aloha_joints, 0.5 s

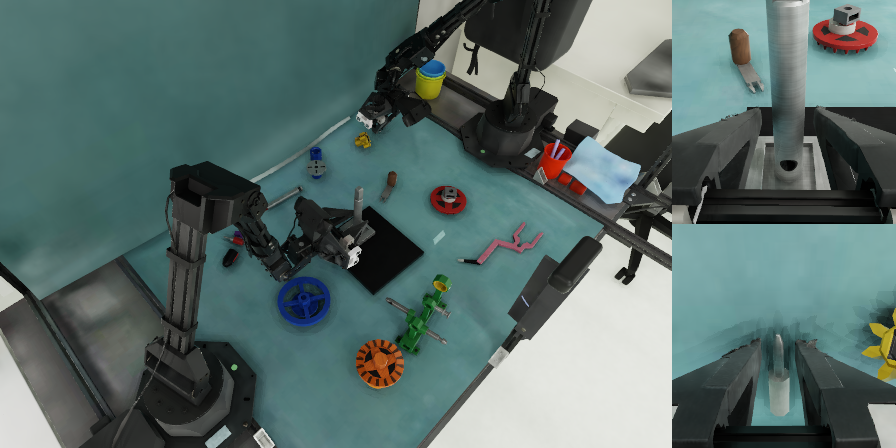R joints -51 6 41 -8 37 -135, 262 -280 14, 14 1 -99, 0 100 1, 18. L joints 16 27 50 19 -69 -3, 59 13 59, -4 -99 -15, -100 4 -1, 32. Camera -332 450 824, 43 -42 -80, -69 -72 0
[0.272, 0.479, 0.868, 0.327, -1.210, -0.059, 0.47, -0.891, 0.113, 0.711, -0.147, 0.638, -2.353, 0.28]

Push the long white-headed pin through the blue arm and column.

[0.357, 0.285, 1.020, 0.385, -1.085, -0.105, 1.00, -0.891, 0.113, 0.711, -0.147, 0.638, -2.353, 0.28]
